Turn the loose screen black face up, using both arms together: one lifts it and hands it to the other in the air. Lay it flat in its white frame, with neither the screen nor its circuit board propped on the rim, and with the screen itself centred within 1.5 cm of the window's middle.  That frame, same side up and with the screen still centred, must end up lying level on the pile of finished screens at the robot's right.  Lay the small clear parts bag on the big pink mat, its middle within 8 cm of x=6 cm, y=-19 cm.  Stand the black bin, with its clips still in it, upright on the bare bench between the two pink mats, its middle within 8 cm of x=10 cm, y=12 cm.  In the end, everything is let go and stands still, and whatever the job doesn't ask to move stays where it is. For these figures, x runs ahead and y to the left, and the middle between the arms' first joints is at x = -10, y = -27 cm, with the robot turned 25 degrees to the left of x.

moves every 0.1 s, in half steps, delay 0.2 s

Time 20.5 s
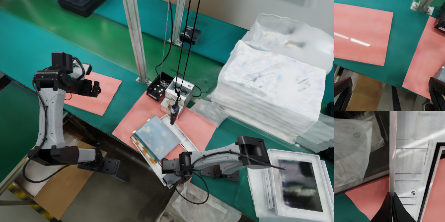C563 R530738282500600503436498577003 L422669365508588546598501481098

R507508501
R507506501
R507504501
R505498502
R503490503
R494488518499488498499
R483486531499482498499
R468486548502472499499
R456486555503466501498
R448486563502462504498
R443486567502458506498
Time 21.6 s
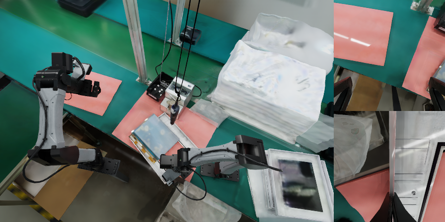C563 R529738287503600501432501574003 L422669365508588546598501481098

R440486568503458507498
R438486569504456509498
R438486569505456511498
R436488570505456511498
R437488572505456511498
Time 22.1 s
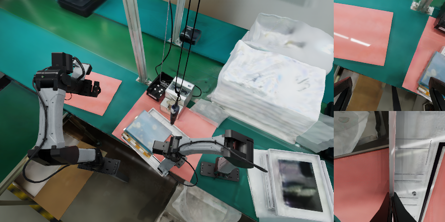C563 R523738300504600500422503563003 L422669365508588546598501481098

R435488573505456511498
R442490568504458509498
R450492562503462507498
R465498545504470505498 L500504500499500498500
R474506530503476503498 L499510498498502494500
